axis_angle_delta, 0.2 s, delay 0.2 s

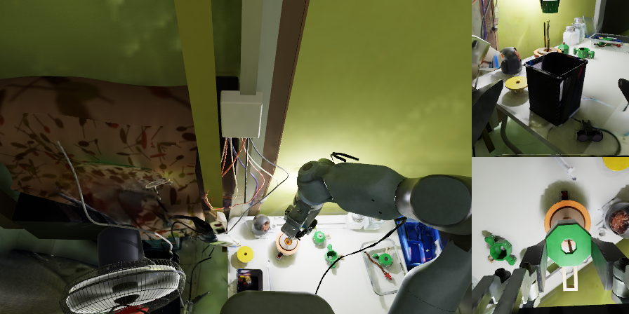R 398 -119 175, -8 6 -100, 57 82 0, 39. L 189 96 127, 67 -74 -9, -74 -67 0, 101. Camera 15 54 1300, 49 1 -87, 2 -100 0

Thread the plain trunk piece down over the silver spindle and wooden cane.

right position: 0.2 0.5 -1.1; rotation: 0.05 0.09 0.99 1.3; gripper: 0.0
left position: 0.0 0.0 0.0; rotation: 0.36 0.93 -0.03 0.1; gripper: 10.1
